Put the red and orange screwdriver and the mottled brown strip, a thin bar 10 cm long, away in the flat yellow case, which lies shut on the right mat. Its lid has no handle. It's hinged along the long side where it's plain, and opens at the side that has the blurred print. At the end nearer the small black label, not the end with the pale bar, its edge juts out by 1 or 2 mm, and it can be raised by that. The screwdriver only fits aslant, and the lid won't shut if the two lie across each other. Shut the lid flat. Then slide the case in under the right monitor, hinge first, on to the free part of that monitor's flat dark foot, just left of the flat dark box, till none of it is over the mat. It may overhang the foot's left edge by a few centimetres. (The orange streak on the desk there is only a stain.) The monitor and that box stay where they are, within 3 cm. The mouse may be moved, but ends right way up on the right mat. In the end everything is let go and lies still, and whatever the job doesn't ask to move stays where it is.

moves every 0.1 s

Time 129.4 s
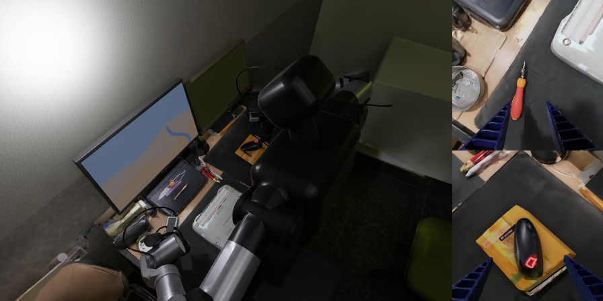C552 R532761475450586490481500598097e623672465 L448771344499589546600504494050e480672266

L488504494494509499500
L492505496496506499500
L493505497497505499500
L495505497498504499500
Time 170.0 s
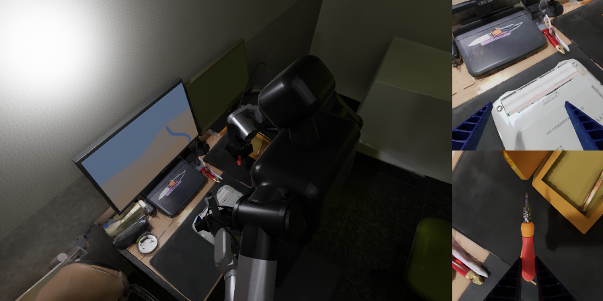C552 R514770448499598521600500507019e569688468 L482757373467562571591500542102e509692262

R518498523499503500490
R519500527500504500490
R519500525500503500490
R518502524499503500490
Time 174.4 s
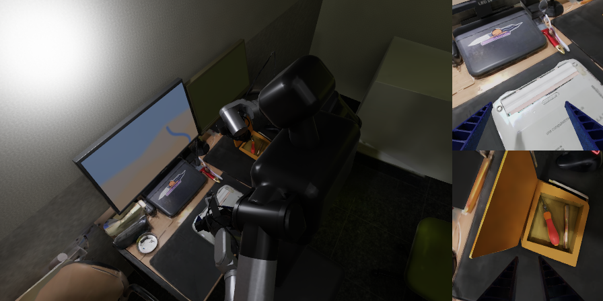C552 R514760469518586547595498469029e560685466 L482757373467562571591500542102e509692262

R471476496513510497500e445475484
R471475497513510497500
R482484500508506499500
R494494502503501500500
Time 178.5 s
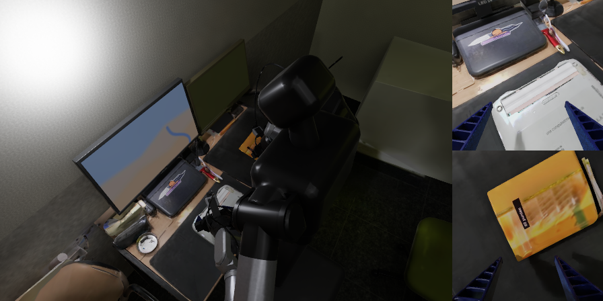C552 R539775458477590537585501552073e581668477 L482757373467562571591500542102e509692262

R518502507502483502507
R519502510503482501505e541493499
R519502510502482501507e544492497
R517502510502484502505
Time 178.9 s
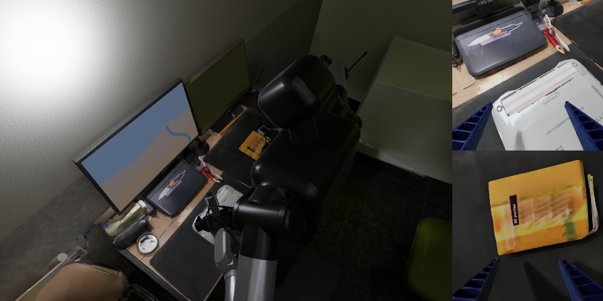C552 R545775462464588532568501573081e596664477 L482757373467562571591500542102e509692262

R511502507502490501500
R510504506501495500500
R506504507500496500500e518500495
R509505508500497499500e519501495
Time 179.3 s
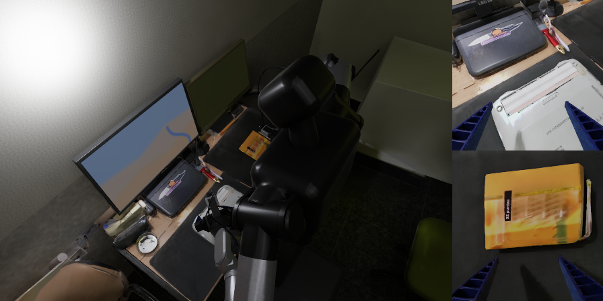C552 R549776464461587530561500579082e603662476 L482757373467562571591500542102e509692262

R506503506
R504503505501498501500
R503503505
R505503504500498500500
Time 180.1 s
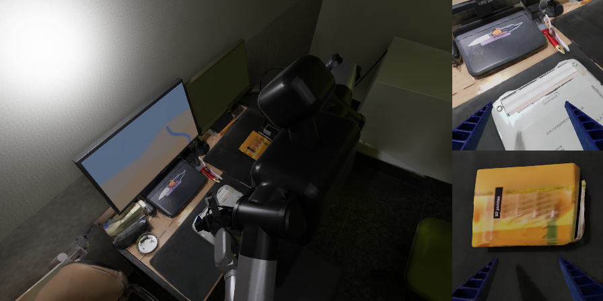C552 R551778467459586529557500582082e607662475 L482757373467562571591500542102e509692262

hold
hold
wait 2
R498510500
R496519501
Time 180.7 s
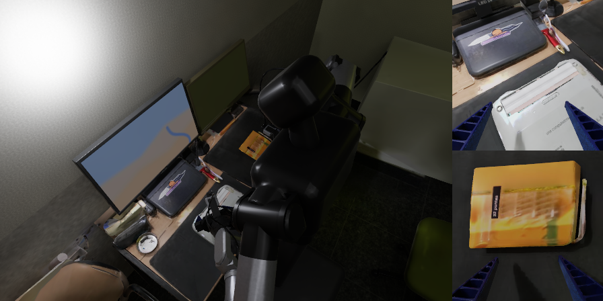C552 R551780467459586529557500582082e607663474 L482757373467562571591500542102e509692262

R490516504500502501500
R485508508501503502500
R475502514504505505500
R468500519506507508500
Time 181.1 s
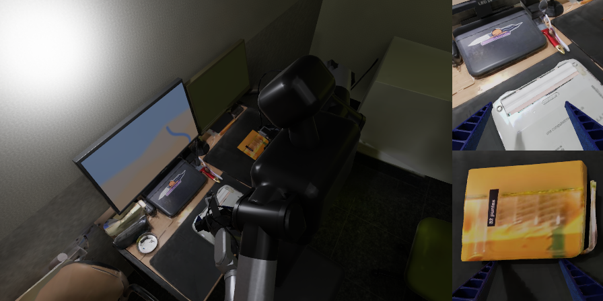C552 R544784471457584534562500578083e603669474 L482757373467562571591500542102e509692262

R477499514505504506500
R483500513504501504500
R482501515505500505500
R479499516505500506500e501512496
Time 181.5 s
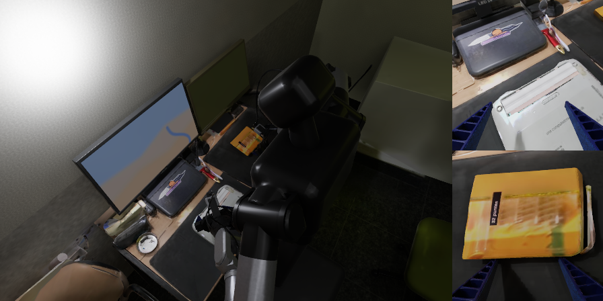C552 R536784477452578540564500577083e601674474 L482757373467562571591500542102e509692262

R489500509503500503500e503508497
R491500508502499503500
R490500509502498503500
R490500509503498503500
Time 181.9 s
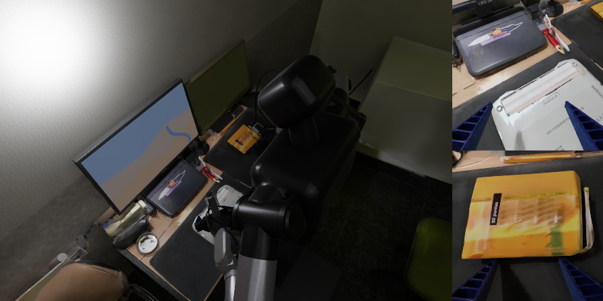C552 R533784480448575542563500578083e602676473 L482757373467562571591500542102e509692262

R492500507502499503500
R493500505501499502500
R494499505501499501500
R493499505502498502500
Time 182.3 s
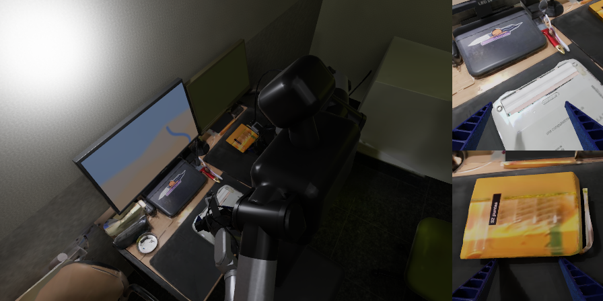C552 R531784482446573542561500579083e602677473 L482757373467562571591500542102e509692262

R492499505502498502500
R494500504
R495500503501499501500
R495499502
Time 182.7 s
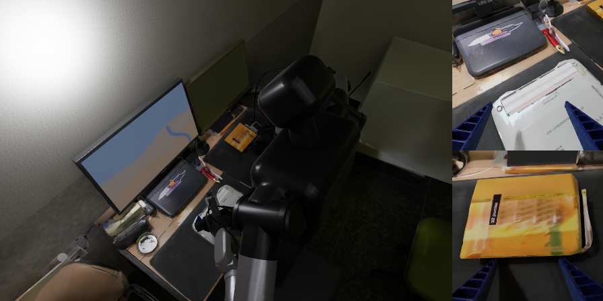C552 R529784484444571543560499580083e601677473 L482757373467562571591500542102e509692262

R496499501
R498499500
R498499500
R498499500
R498499500
R498499500
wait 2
R488499509502499503500
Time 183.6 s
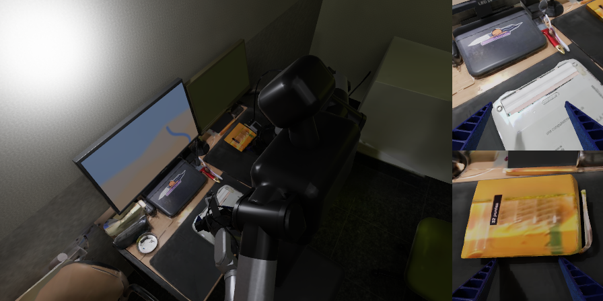C552 R528784484443570543560500580083e601678473 L482757373467562571591500542102e509692262

R477499518503499506500
R471499521505502506500
R471500520505506505500
R470500519505508506500
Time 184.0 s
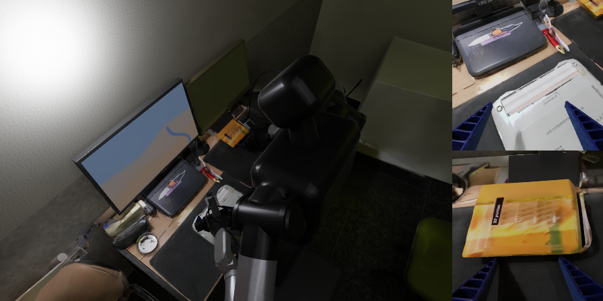C552 R517784491440563549563500577083e596683471 L482757373467562571591500542102e509692262

R470499520505509506500
R472499523505505505500
R474498526504502504500e489514494
R479498527503498502500e494507497
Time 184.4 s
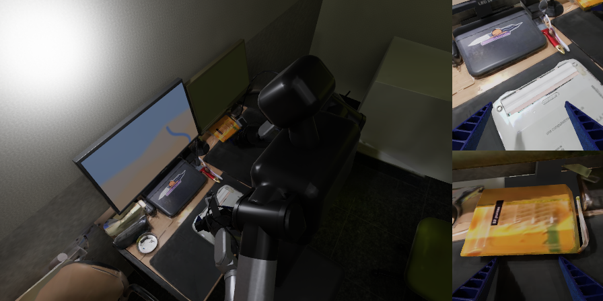C552 R506784500438556555567501574083e590690469 L482757373467562571591500542102e509692262

R484499523501495500500
R488500520501495499500
R492497513
R494498510501498501500
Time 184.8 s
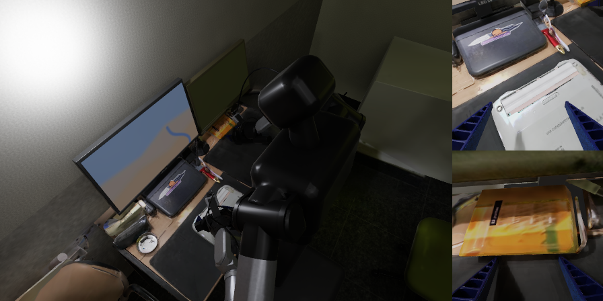C552 R501784506436556552563500578083e588689469 L482757373467562571591500542102e509692262

R492499509500497501500
R492499510500497500500
R493498508
R494498507501498500500
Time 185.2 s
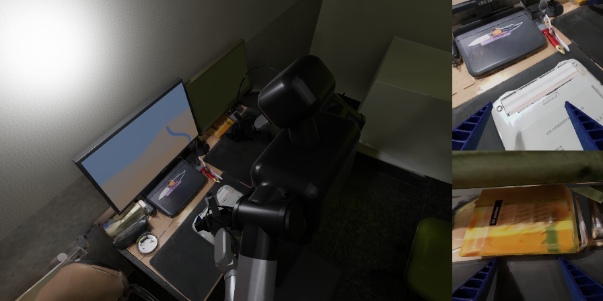C552 R499784508434557549559500580083e587689469 L482757373467562571591500542102e509692262

R494498506
R494498506501499501500
R494498506500498501500
R496500505
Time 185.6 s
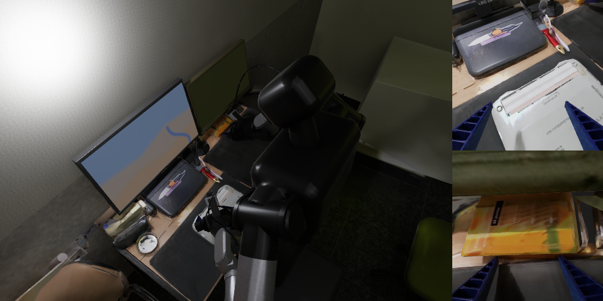C552 R497784510432556547557501582083e586690469 L482757373467562571591500542102e509692262

R498500504
R498498502
R498498502
R499498502
R499498502
R499498501
R499498502
R499498502
R499499502
R499499502
R499498502
R499498501
R499498501
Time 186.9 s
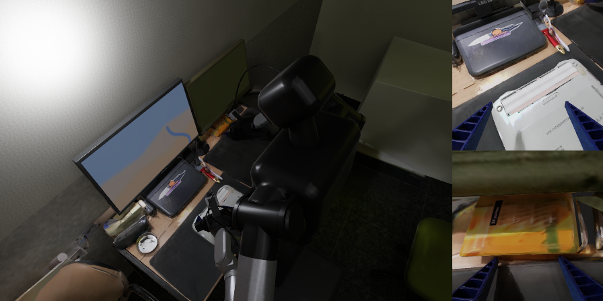C552 R497784510432556547557501582083e586690469 L482757373467562571591500542102e509692262

R499499502
R500499502
R500499502
R499499501
R499499501
R499499501
R499499501
R499499502
R499499501
R500499501
hold
R508497495
R516495489
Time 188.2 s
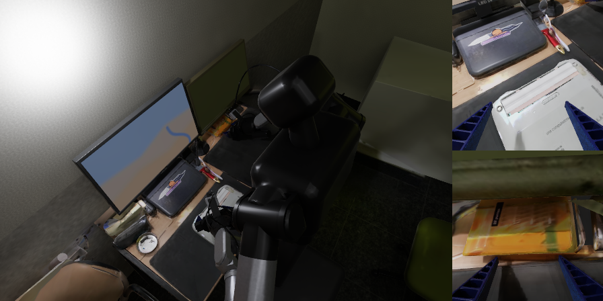C552 R498782510432555548557500582083e587688470 L482757373467562571591500542102e509692262

R522480485500500499521
R523465483500499499521
R516453486500499500512
R512451487
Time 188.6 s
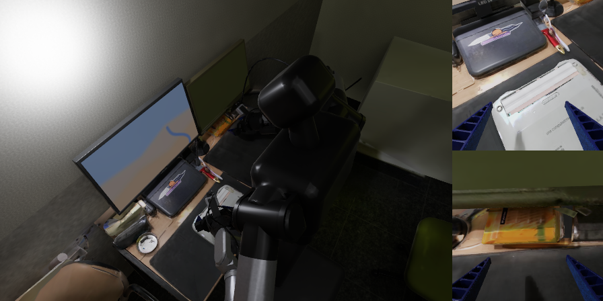C552 R506767505432556548557499582103e596676474 L482757373467562571591500542102e509692262

R505470492
R502493495e507496500
R502503498e504503498
R502503498
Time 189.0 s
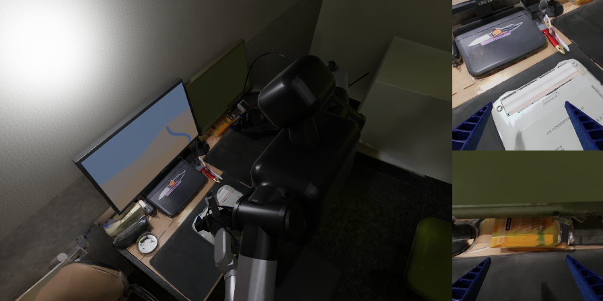C552 R506762504432555548557499582103e599671475 L482757373467562571591500542102e509692262

R502503498
R502503498
R502503498
R502503499
R502503499
R502503499
R502503498
R502503498
R502502499
R502502499
R502502499
R502502499
R502502499
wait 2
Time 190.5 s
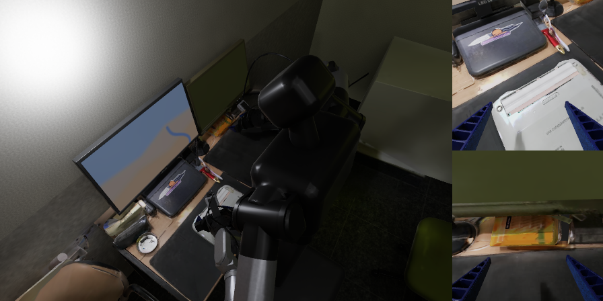C552 R507762504432556548557500582103e599672475 L482757373467562571591500542102e509692262

hold
hold
hold
hold
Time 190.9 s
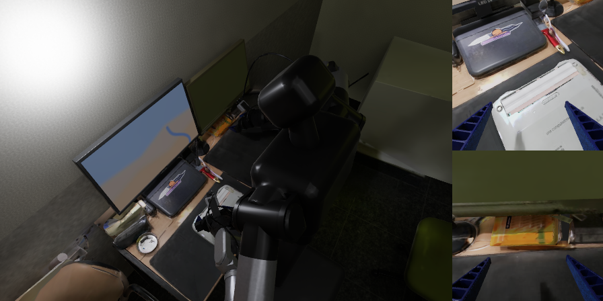C552 R507762504432556547557500582103e599672475 L482757373467562571591500542102e509692262

hold
hold
hold
hold
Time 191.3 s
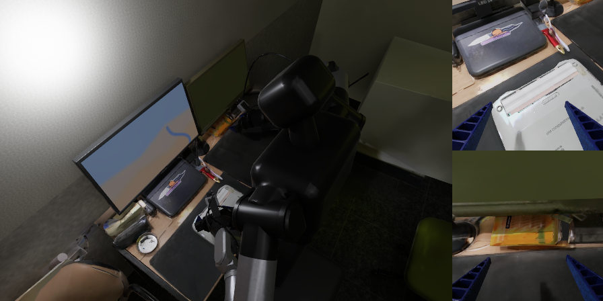C552 R507762504432556547557500582103e599672475 L482757373467562571591500542102e509692262

hold
hold
hold
hold
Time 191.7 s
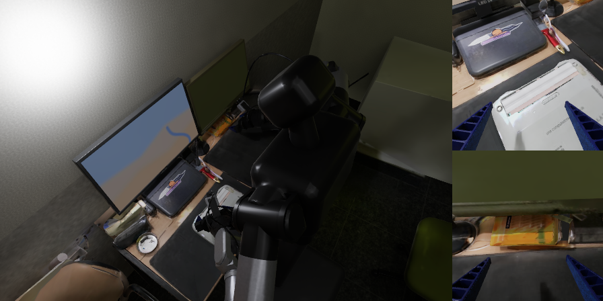C552 R507762504432556547557500582103e599672475 L482757373467562571591500542102e509692262

done
